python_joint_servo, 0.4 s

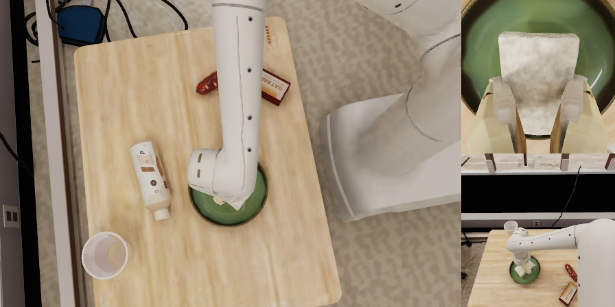R joints 2 45 59 94 -41 68 -58, 483 71 65, -1 0 -100, -74 -68 1, 66. Camera 503 197 1048, -4 -21 -98, -98 18 0
arm.servo_j([0.038, 0.793, 1.026, 1.647, -0.720, 1.180, -1.021])
arm.gripper.move(0.066)

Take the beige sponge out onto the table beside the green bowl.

arm.servo_j([0.028, 0.755, 1.042, 1.640, -0.690, 1.203, -1.035])
arm.gripper.move(0.050)
